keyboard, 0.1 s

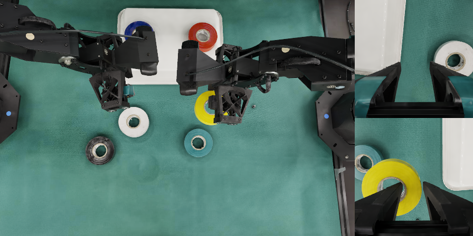R 96 556 160, -25 97 2, 6 -1 100, 22. L -89 585 193, 32 95 4, 14 0 -99, 39. Camera 678, 3 98 19, 100 -3 0

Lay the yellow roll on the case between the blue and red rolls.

R> a1 r1 w13 e2 x14 L> a2 f2 s12 e2
